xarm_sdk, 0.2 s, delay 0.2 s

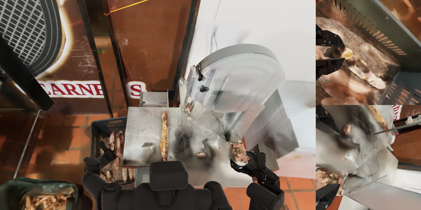R 270 -434 674, 74 31 -60, 40 -92 2, 108. L 436 452 152, 32 28 -91, 69 -72 2, 27. Camera -96 40 1735, 55 -1 -83, 1 -100 1
right.set_servo_cartesian([269.6, -434.4, 673.9, 177.7, -53.3, 25.5])
right.set_gripper_position(850)
left.set_servo_cartesian([435.9, 451.7, 152.1, 178.7, -24.7, 44.2])
left.set_gripper_position(215)

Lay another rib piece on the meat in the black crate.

left.set_servo_cartesian([398.8, 461.4, 112.0, 182.4, -28.7, 38.0])
left.set_gripper_position(0)
